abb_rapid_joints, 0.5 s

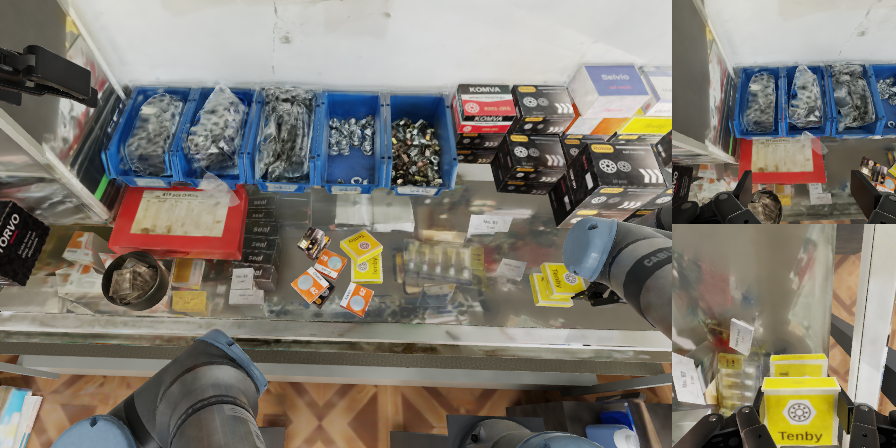R joints -103 -86 -138 -47 99 76, 313 -445 62, 0 15 -99, -100 0 0, 62. L joints -45 -53 -111 -86 69 42, 376 321 432, 48 -3 -87, -4 -100 1, 88. Camera 58 -10 734, 48 2 -88, 3 -100 -1
T_ROB_R: MoveAbsJ [-103.2,-86.4,-138.2,-47.3,98.6,76.4], vmax, fine, tool0;
T_ROB_R: g_MoveTo 62.1;
T_ROB_L: MoveAbsJ [-45.5,-52.8,-110.7,-86.0,69.0,42.3], vmax, fine, tool0;
T_ROB_L: g_MoveTo 87.6;

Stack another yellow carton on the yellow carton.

T_ROB_R: MoveAbsJ [-103.1,-89.9,-139.7,-42.6,98.4,76.6], vmax, fine, tool0;
T_ROB_R: g_MoveTo 80.4;
